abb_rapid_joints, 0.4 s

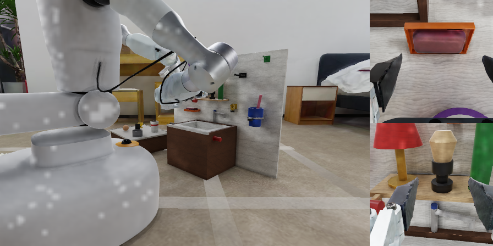R joints -22 56 -55 105 40 13 64, 549 -12 409, 98 19 0, 19 -98 0, 50. L joints -38 -46 87 -101 40 -11 54, 587 181 355, 53 3 -85, -7 100 -1, 81. Camera -212 -768 448, 62 76 -18, 77 -63 0
T_ROB_R: MoveAbsJ [-21.7,55.7,-55.2,105.0,39.5,12.7,63.5], vmax, fine, tool0;
T_ROB_R: g_MoveTo 50.1;
T_ROB_L: MoveAbsJ [-38.3,-46.0,86.7,-101.3,40.0,-10.8,54.4], vmax, fine, tool0;
T_ROB_L: g_MoveTo 81.4;

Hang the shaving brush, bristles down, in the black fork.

T_ROB_R: MoveAbsJ [-19.7,58.0,-53.6,100.4,42.3,12.8,60.3], vmax, fine, tool0;
T_ROB_R: g_MoveTo 51.2;
T_ROB_L: g_MoveTo 81.1;
